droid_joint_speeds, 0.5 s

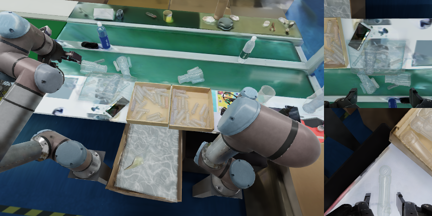R joints 63 -93 143 -138 -89 21, 346 -410 27, -3 2 -100, 73 68 0, 46. L joints 72 -126 112 -101 -83 -15, 370 439 421, 46 -1 -89, 1 100 -1, 87. Camera -171 -30 1003, 51 3 -86, 11 -99 2

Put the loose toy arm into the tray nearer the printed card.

[0.00, 0.04, 0.01, -0.06, 0.00, 0.00, 0.93, 0.00, 0.00, 0.00, 0.00, 0.00, 0.00, 0.00]
